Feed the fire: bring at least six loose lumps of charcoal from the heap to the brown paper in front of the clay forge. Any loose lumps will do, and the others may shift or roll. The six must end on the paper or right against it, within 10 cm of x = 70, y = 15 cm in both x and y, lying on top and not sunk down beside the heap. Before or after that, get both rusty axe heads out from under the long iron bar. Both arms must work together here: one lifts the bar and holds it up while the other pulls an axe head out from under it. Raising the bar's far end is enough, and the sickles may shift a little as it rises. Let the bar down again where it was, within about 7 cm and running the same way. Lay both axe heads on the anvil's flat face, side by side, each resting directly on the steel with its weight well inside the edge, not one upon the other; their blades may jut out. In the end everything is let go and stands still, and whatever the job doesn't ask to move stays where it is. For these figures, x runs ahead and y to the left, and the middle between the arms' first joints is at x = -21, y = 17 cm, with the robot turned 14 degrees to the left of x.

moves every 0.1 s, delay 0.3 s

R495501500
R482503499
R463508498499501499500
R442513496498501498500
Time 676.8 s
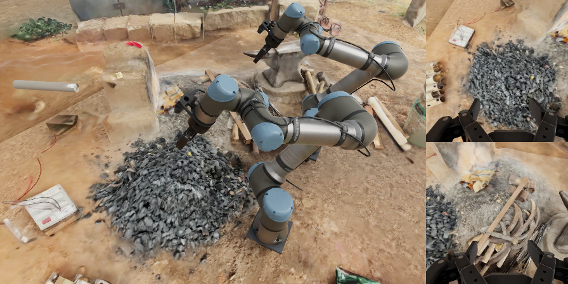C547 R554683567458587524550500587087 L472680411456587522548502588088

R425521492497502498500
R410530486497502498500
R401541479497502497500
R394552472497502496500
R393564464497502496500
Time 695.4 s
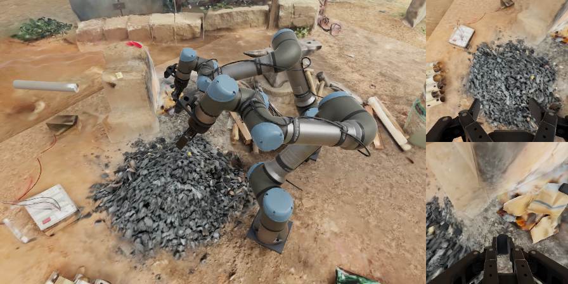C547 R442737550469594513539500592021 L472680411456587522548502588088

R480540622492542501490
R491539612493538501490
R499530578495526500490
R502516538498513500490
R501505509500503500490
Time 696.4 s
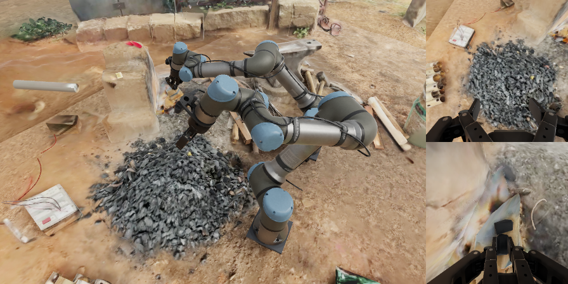C547 R432754604478596520587510549021 L472680411456587522548502588088

R500499500500500500510
R501498500500500500510
R501497500500500500505
R505483492
R508470485
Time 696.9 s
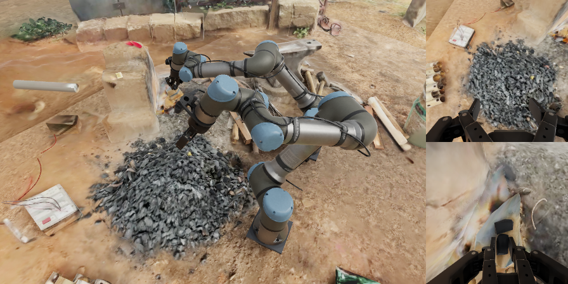C547 R432754604478596519587510549029 L472680411456587522548502588088

R512461469
R513464459
R515465450
R515465450
R510477468
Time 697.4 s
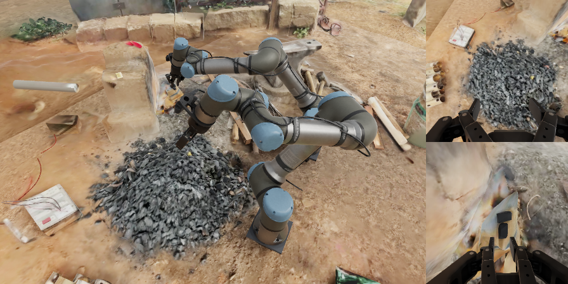C547 R435744597478596519586510549031 L472680411456587522548502588088

R504490486
hold
hold
hold
R499505492500499500500
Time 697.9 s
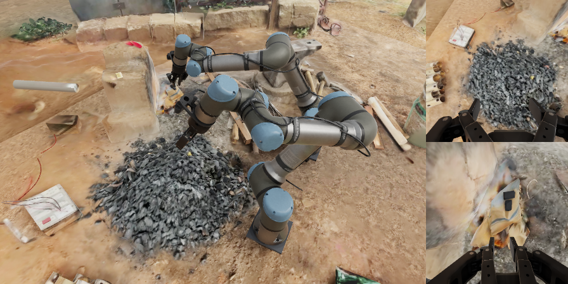C547 R440734582478596520586510549031 L472680411456587522548502588088

R498515466501494499500
R500529430502488499500
R506539398504483499500
R518547382505480499500
R531550378506478499500
R542548385506478499500
R547542401505480499500
R543533425504484500500
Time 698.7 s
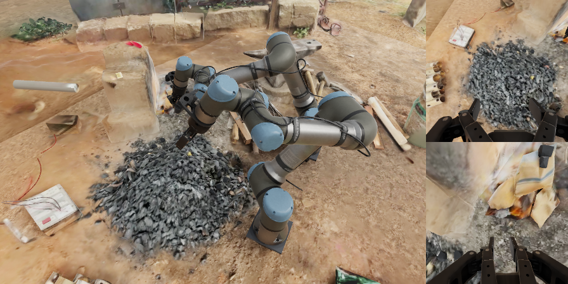C547 R443750545476595519574505567031 L472680411456587522548502588088

R531521454502489500500
R515508480501495500500
R504501495
hold
hold
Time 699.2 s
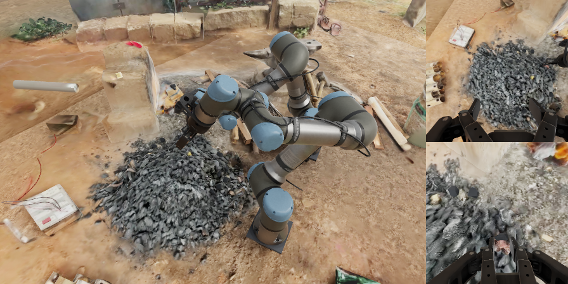C547 R461766510471594518554500584031 L472680411456587522548502588088

hold
R498502501500500501521
R497506501500500501521
R497509502500500500520
R499511503500500499508
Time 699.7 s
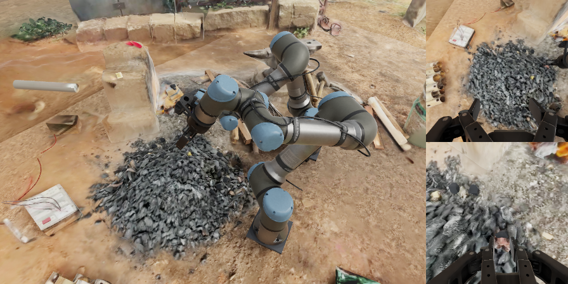C547 R462766509472594518554500584031 L472680411456587522548502588088

R499510503
R498508502
R499508502
R499507503
R499506502
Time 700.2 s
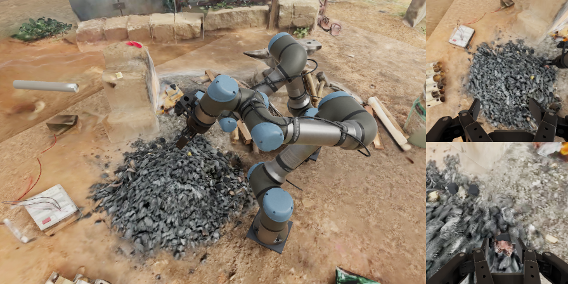C547 R460769510471594518554500584052 L472680411456587522548502588088

R499506502
R499506502
R499505502
R499504502
R499504501
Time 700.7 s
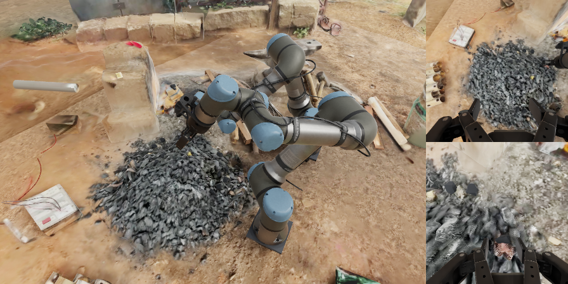C547 R460771510471594518554500584052 L472680411456587522548502588088

R499504501
R499504501
R499504501
R499504502
R499503502
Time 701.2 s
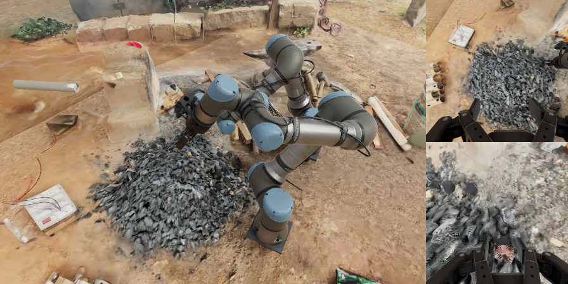C547 R459773511471594518554500584052 L472680411456587522548502588088

R499503502
R499504501
R499504501
R499504501
R499503501
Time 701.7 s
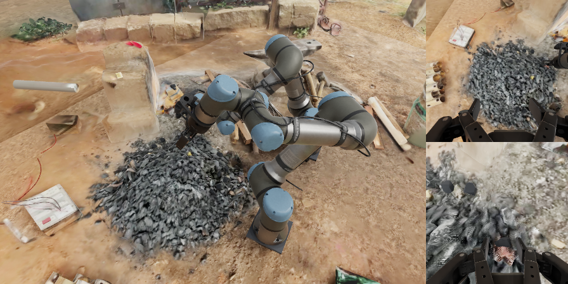C547 R459774511471594518554500584052 L472680411456587522548502588088

R500502501
hold
hold
hold
R500502500
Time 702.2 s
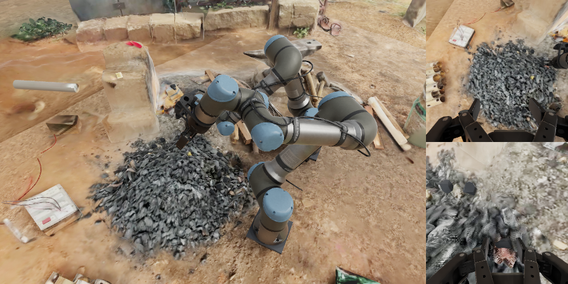C547 R459775511471594518554500584052 L472680411456587522548502588088

R500503500
R500503500
R500503500
R501503500
R501504500
R501503500
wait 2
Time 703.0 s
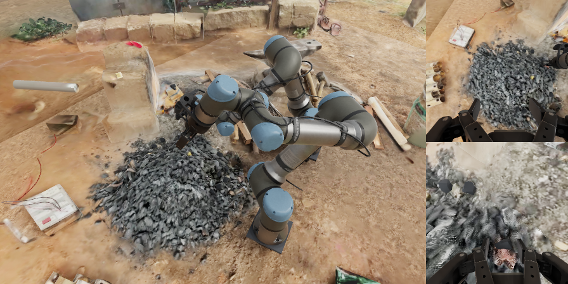C547 R459776511471594518554500584052 L472680411456587522548502588088

hold
R500500500500500500460
R500500500500500500460
R500500500500500500460
R500499500500500500463
